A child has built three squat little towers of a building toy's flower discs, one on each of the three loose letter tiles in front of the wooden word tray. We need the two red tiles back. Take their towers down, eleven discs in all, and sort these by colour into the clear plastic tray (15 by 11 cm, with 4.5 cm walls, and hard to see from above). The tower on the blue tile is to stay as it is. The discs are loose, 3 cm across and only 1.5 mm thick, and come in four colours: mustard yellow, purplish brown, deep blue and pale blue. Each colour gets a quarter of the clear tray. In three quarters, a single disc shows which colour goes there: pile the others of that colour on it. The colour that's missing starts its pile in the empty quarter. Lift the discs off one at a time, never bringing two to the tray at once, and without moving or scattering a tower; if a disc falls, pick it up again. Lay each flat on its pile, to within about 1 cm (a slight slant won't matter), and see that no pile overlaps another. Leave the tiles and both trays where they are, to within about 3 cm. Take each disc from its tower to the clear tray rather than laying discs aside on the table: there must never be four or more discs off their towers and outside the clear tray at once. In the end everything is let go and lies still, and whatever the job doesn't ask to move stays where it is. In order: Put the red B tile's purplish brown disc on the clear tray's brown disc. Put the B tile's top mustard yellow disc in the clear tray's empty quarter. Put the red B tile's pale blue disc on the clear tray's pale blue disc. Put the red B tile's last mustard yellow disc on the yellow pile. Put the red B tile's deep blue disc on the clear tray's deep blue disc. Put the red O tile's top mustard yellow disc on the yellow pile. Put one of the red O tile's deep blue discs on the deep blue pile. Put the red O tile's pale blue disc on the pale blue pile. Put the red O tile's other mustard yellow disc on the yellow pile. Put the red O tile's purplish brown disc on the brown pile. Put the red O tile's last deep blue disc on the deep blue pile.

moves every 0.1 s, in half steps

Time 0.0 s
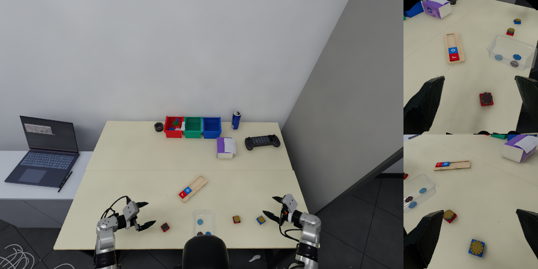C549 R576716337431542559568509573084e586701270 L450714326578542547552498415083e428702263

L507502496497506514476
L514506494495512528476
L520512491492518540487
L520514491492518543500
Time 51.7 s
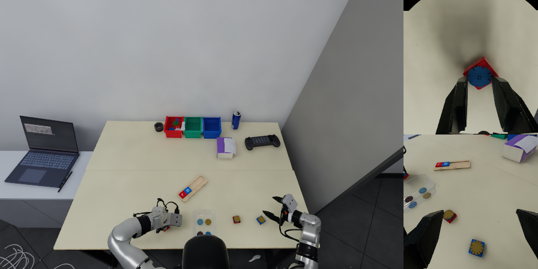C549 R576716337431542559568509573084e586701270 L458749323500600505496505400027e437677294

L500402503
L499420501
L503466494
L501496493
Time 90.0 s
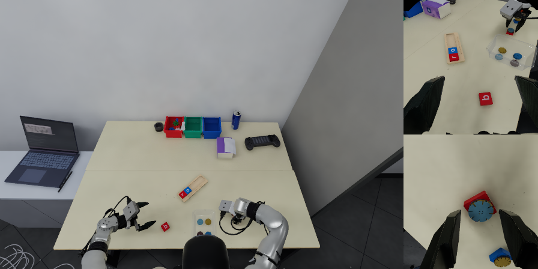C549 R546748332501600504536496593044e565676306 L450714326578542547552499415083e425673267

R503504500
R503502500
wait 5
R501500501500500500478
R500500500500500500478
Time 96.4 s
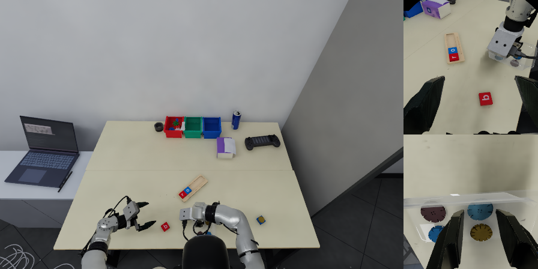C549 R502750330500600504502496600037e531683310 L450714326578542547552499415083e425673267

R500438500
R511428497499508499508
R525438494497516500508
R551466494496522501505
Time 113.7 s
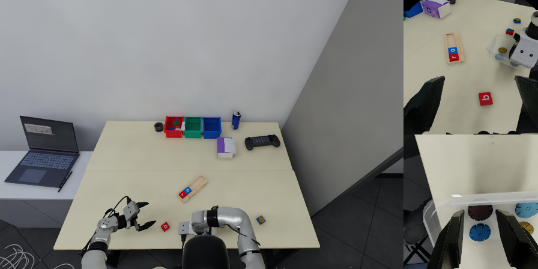C549 R502750315500600505501495600036e533683311 L450714326578542547552499415083e425673267

hold
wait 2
R500468500
R500436500
R513426504500508500500
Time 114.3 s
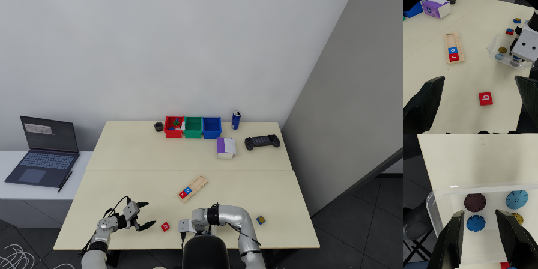C549 R502746317500600506502494600036e534680311 L450714326578542547552499415083e425673267

R527436504497516500500
R551464513497520500500
R564482520499518501500
R558496520500512500500
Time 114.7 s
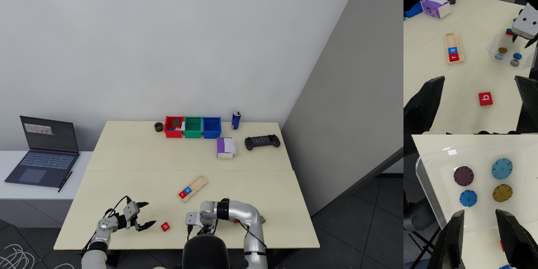C549 R509738319501600505514495599036e542675312 L450714326578542547552499415083e425673267

R560498525500512500500
R565498530501512501500
R561498529503512500500e549482489
R561500529503512500500e542480488
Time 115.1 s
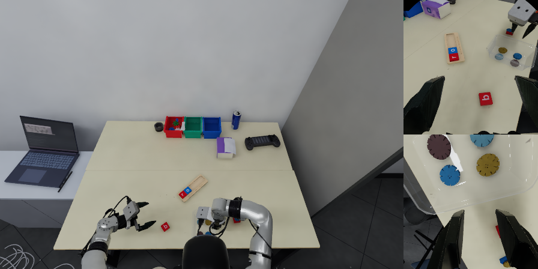C549 R522738323501600504523496597036e552674310 L450714326578542547552499415083e425673267

R565502527501512499500
R565502530501514499500
R563502530501512499500
R568502530501514499500
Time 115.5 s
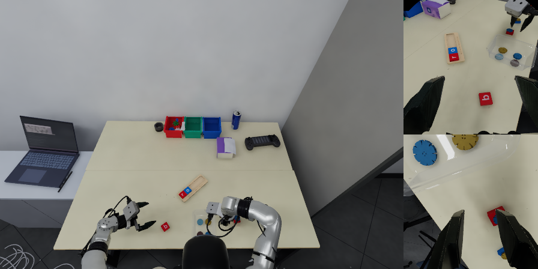C549 R533738328501600503532497595036e559672308 L450714326578542547552499415083e425673267

R565502530503512500500
R561508529503506500500
R554514528
R543514522
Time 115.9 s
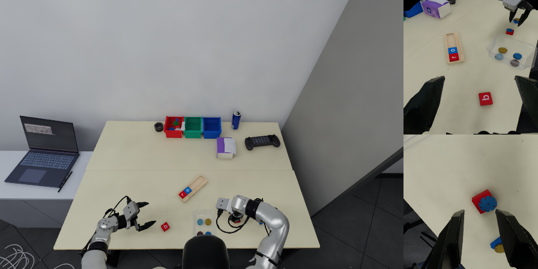C549 R542739331501600503536497593036e564672306 L450714326578542547552499415083e425673267

R529522517
R517528511
R513530510
R510524510
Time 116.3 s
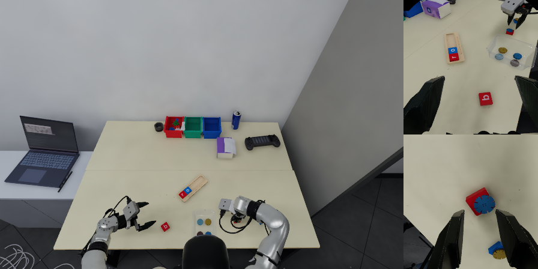C549 R545745332501600503536497593036e565675306 L450714326578542547552499415083e425673267

R510520510
R509516508
R506516508
R507514507
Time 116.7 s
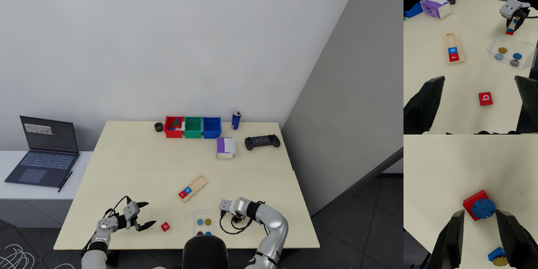C549 R546748333500600503536497593036e565677306 L450714326578542547552499415083e425673267

R509514508
R507510507
R507506507
R504500504
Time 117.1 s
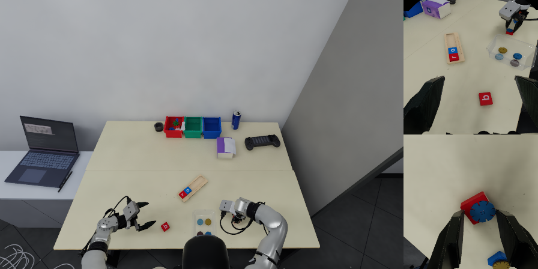C549 R546750333500600503536497593036e565678306 L450714326578542547552499415083e425673267

R504500504
R504500504
R504500504
R504500504
hold
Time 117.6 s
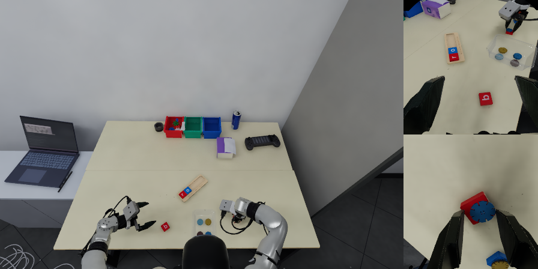C549 R546750334501600504536496593036e565678306 L450714326578542547552499415083e425673267

hold
R501500501501502499486
R501500501501502499486
R501500499499502499491
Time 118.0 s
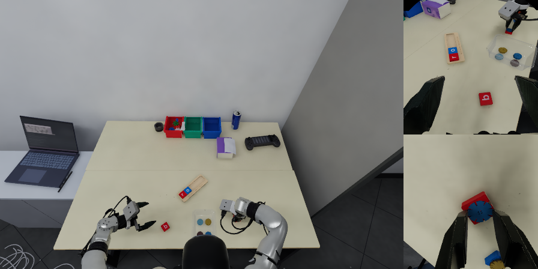C549 R547750334501600505536495593028e565678306 L450714326578542547552499415083e425673267

R500500497497500500495
R499500496499500501495
R499500499500500500495
R499494499500500500505
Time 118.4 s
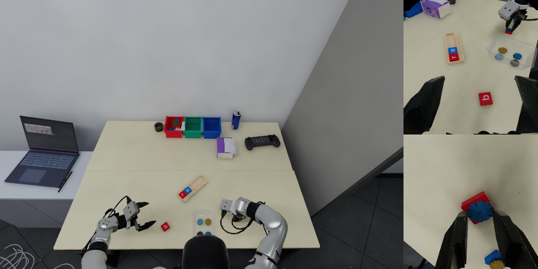C549 R547750334502600505536495593028e565677306 L450714326578542547552499415083e425673267

R499490499
R497446497
R497402500
R497422497
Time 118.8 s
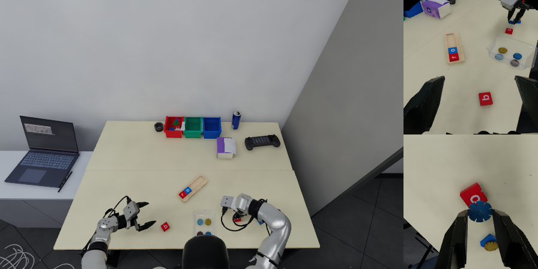C549 R547739335502600506536493593028e566672305 L450714326578542547552499415083e425673267

R497468492
R497498494
hold
hold
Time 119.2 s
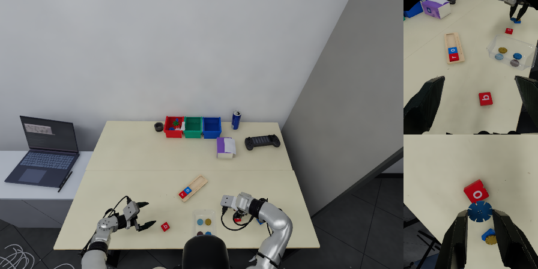C549 R547737334502600505536495593028e566670304 L450714326578542547552499415083e425673267

hold
hold
R472500486500492500500
R446500472500484500500
R439500468499482501500
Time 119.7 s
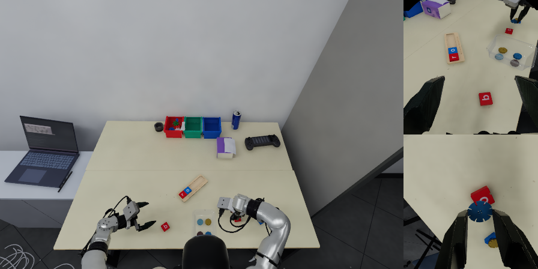C549 R544738332502600505533495594028e564670305 L450714326578542547552499415083e425673267

R436500466499480501500
R433500463501480501500
R437500464500480503500
R436500463499482501500
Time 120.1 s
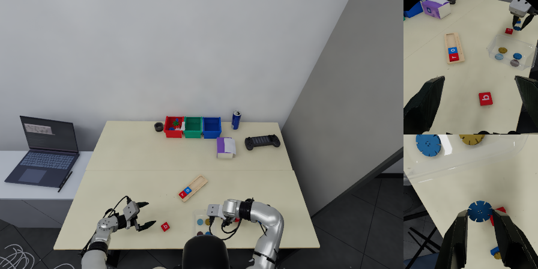C549 R532738327501600505520495598028e560671308 L450714326578542547552499415083e425673267

R434502461499480501500
R440502464499482501500
R441502463499482501500
R434502461497480500500
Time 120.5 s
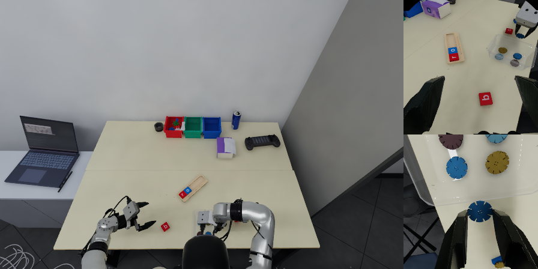C549 R520738320501600505507495600028e552673310 L450714326578542547552499415083e425673267

R439502463497482500500
R457506478500492500500
R470514482
R480526489
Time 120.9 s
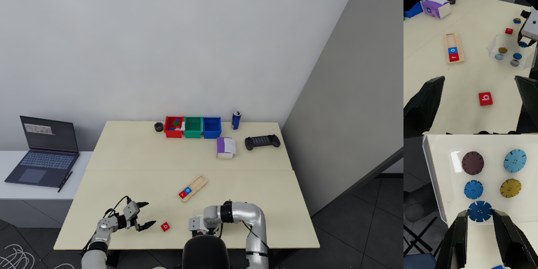C549 R513740316501600505501495600028e545675312 L450714326578542547552499415083e425673267

R489534492
R494534497
R497530500
R497524500
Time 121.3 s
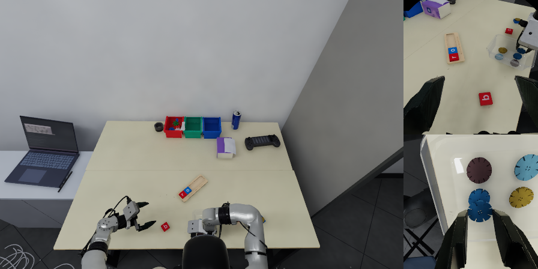C549 R512745315501600504502496600028e543678312 L450714326578542547552499415083e425673267

R497520500
R497518500
R497518500
R497520500
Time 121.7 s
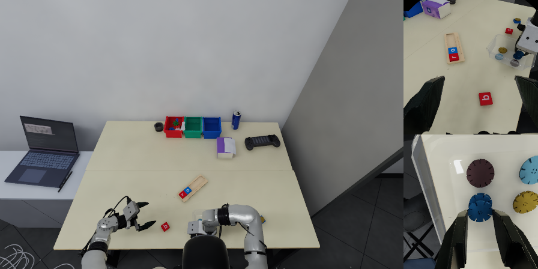C549 R512748315501600504502496600028e543680312 L450714326578542547552499415083e425673267

R497514500
R499508499
R499504499
R499504499
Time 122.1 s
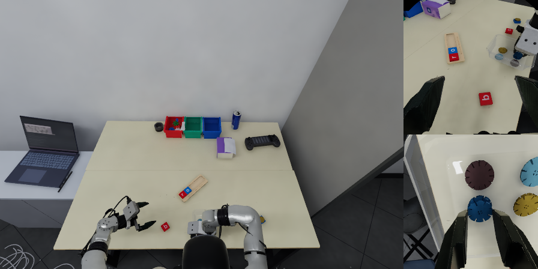C549 R512749315501600505502495600028e543681312 L450714326578542547552499415083e425673267

R499504499
R500504497
R500502497
hold
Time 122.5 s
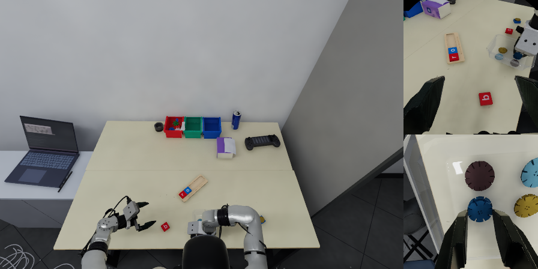C549 R511750315500600505502495600028e543682312 L450714326578542547552499415083e425673267

hold
hold
R500500500500500500514
R500500500500500500509
hold
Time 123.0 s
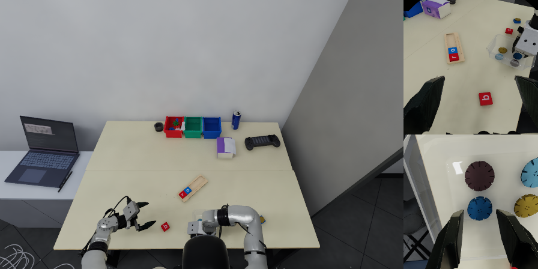C549 R511750315500600505502495600038e543682312 L450714326578542547552499415083e425673267

hold
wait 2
R500470500
R500442500
R499428496
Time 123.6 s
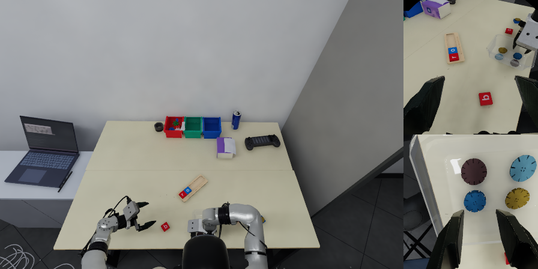C549 R512744317500600506502494600037e543677312 L450714326578542547552499415083e425673267

R497436492
R498418493497500500540
R498394493497500500540
R500420492496500501533
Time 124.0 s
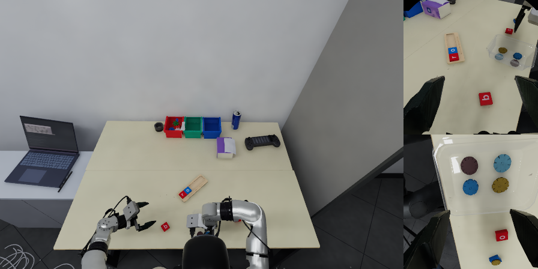C549 R511729317500600507502493600074e544668310 L450714326578542547552499415083e425673267

R500464489494500500514e503468491
R500494492496500501505e500488497
hold
R499500496
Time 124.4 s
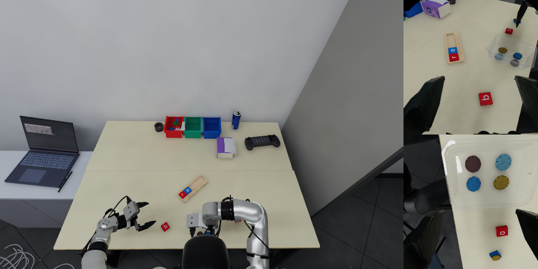C549 R512727316500600506501494600083e544665310 L450714326578542547552499415083e425673267

hold
hold
hold
hold
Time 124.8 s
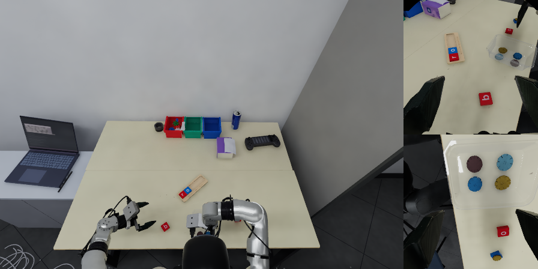C549 R512727315500600505501495600083e544665310 L450714326578542547552499415083e425673267

hold
hold
hold
hold
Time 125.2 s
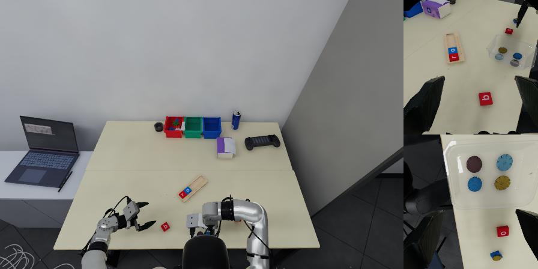C549 R511726315500600505502495600083e544665309 L450714326578542547552499415083e425673267

hold
hold
hold
hold
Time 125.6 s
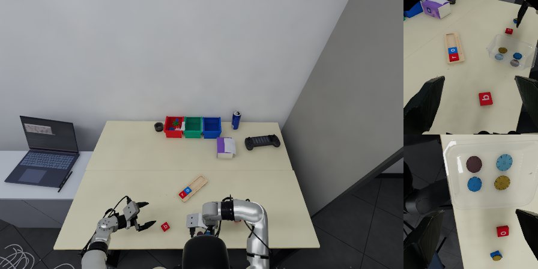C549 R511726316500600505502495600083e544665309 L450714326578542547552499415083e425673267

hold
hold
hold
hold
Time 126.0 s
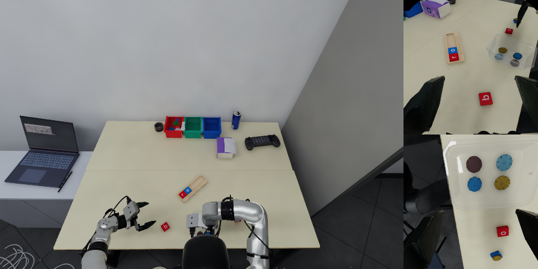C549 R511726316500600505502495600083e544665309 L450714326578542547552499415083e425673267

done
